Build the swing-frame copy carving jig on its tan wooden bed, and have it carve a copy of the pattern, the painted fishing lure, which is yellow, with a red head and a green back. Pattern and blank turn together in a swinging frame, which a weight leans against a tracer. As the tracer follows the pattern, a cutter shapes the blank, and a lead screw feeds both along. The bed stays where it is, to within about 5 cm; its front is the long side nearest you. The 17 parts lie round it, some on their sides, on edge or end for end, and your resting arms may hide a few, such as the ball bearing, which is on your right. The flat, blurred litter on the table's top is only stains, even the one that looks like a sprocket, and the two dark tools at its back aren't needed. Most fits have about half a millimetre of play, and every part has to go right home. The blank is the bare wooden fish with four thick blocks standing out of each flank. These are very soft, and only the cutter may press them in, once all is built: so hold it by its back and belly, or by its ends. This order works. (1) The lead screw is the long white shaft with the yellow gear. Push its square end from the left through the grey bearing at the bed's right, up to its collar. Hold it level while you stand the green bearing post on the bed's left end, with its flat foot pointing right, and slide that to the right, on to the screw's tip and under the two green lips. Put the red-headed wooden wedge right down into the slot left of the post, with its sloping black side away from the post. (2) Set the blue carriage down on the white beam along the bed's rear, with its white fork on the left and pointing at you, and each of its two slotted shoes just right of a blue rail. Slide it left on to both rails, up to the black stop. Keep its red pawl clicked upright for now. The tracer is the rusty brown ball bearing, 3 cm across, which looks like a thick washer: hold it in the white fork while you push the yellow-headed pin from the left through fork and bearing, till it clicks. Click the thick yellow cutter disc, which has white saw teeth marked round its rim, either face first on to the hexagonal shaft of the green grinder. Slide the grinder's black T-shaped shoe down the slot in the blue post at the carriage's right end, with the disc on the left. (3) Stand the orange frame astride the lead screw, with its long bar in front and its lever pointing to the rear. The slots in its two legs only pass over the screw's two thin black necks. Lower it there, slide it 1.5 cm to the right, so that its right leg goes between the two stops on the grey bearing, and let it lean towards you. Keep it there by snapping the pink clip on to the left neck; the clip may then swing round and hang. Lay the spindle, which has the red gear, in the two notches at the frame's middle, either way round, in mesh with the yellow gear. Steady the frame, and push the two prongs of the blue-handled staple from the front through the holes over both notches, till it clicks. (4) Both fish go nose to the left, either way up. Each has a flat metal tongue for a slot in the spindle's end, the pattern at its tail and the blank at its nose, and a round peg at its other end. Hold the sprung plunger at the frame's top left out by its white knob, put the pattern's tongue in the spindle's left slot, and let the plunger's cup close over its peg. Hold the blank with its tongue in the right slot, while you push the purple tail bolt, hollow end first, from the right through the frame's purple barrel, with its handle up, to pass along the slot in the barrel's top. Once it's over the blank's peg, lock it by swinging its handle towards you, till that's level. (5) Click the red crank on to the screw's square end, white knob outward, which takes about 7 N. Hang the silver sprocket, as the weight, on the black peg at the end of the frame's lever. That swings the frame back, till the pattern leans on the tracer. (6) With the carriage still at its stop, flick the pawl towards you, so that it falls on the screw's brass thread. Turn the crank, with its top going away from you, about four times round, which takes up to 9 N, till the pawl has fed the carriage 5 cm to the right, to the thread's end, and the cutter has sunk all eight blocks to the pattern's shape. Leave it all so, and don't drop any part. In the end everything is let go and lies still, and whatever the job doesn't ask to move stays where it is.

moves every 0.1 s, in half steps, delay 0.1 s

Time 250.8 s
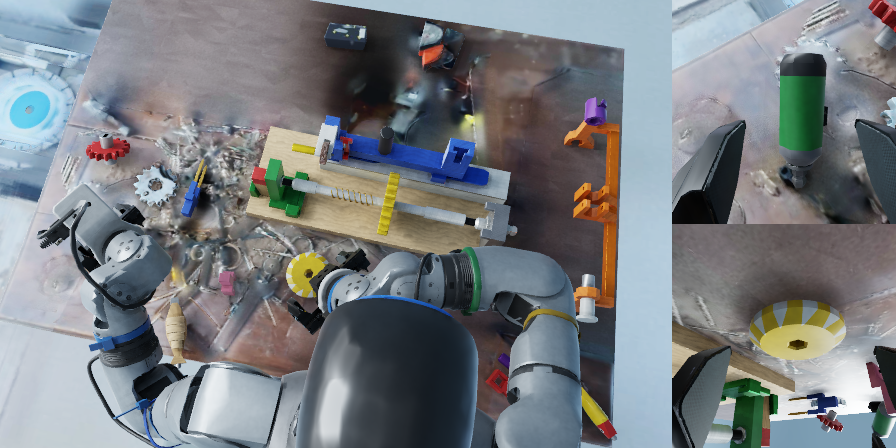C572 R493705295465586538429502430081e553665285 L419699312441565547565505575061e446688255

R501502506
R501502506
R499502504
R499500504
R499500506
R499500506
R495510509 L489510510500500502500
R492518513 L482518517
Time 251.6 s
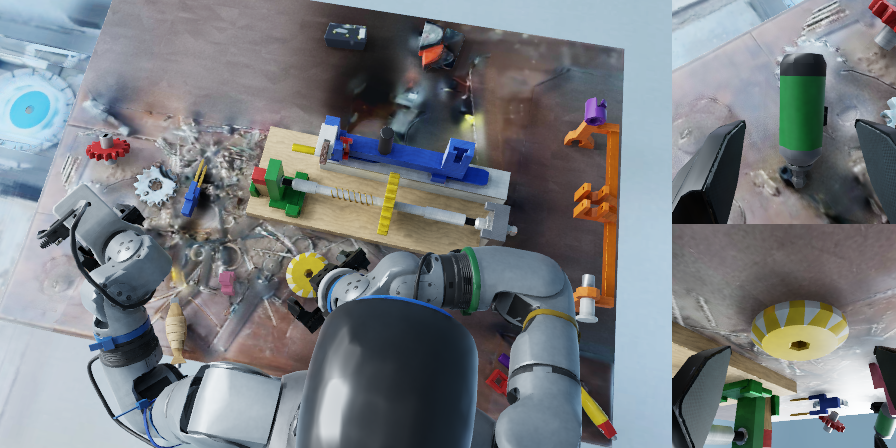C572 R493706295466586538428502430081e553666285 L419699312441565548566505575061e446688255

R492524515 L476522518499500504500
R494522515 L478518517
R498514510 L486510512
R498510510 L489508510
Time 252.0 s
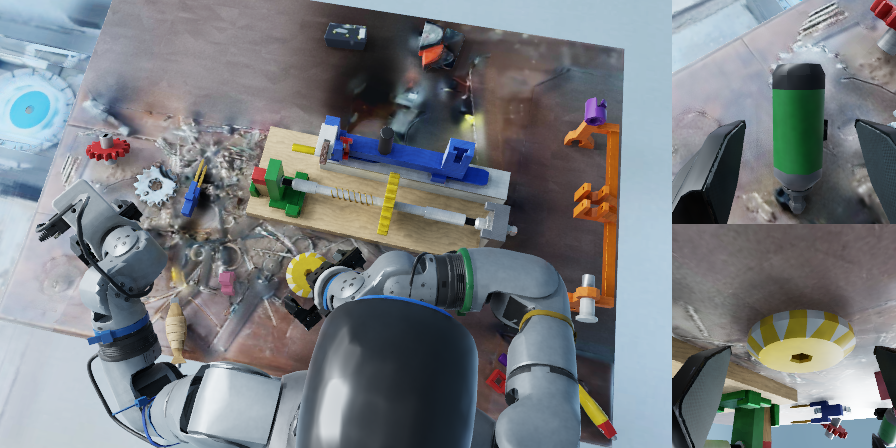C572 R492709297466586538428502430081e552667284 L416702315441565548567506574061e446687255

R497510509 L489508508
R497510509 L489508508
R497510509 L489508508
R497508509 L489508508
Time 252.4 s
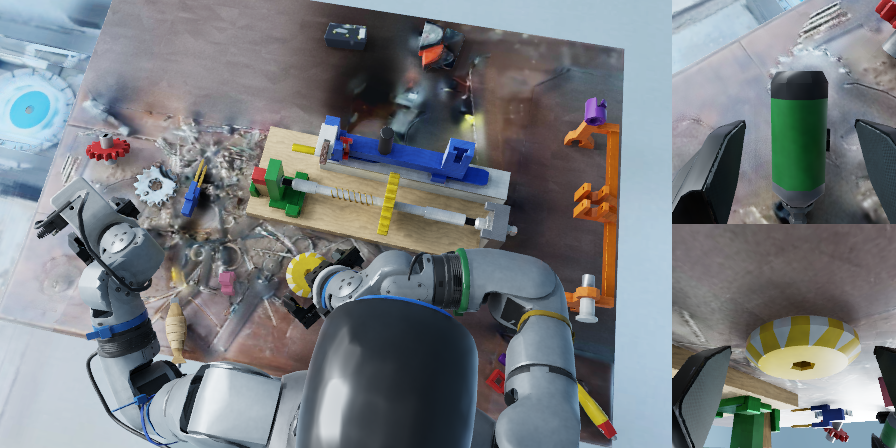C572 R491710297466586538428502430081e551667284 L415704316441565548567506574061e446687256

R497508507 L491506505
R497508507 L492502503
R497508509 L496500503
R497506509500504500469 L496500503498500502460
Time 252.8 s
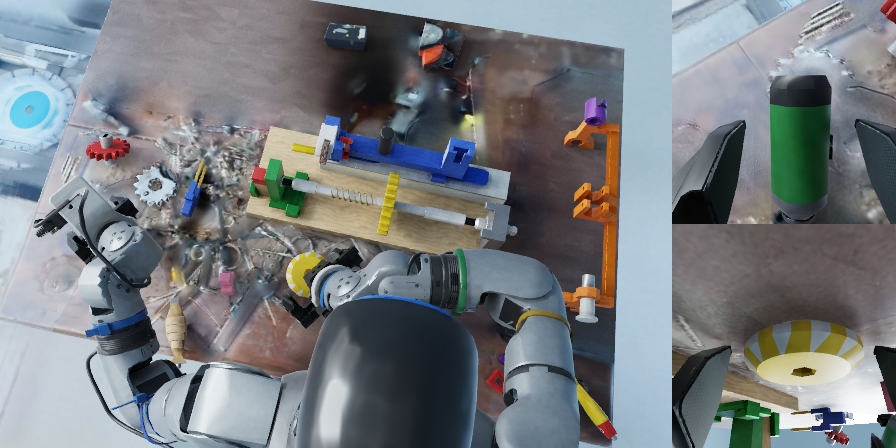C572 R491711298466586538428502430081e551667284 L414705317441565548567506574061e445687256

R499504506500504500469 L496498501500498502460
R501502504500502500480 L496498501500498502467
R501502504500502500488 L498498500500498500486
R501502504500502500488 L498498502500498500486
